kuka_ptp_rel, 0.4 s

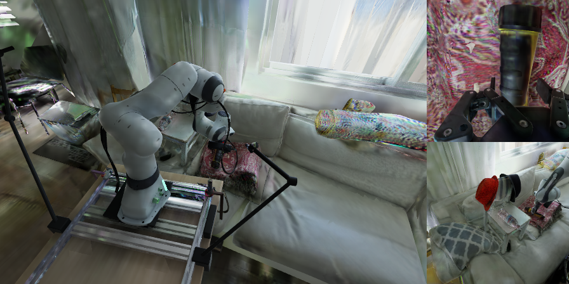R joints -30 69 7 -101 -2 172 -26, 542 -190 128, 8 10 -99, 0 99 10, 69. Camera -488 -376 1135, 74 16 -65, 21 -98 0

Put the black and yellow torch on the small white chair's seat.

PTP_REL {A1 2.01, A2 -17.38, A3 1.75, A4 -20.42, A5 1.42, A6 3.97, A7 5.85}
GRIP(28.2)
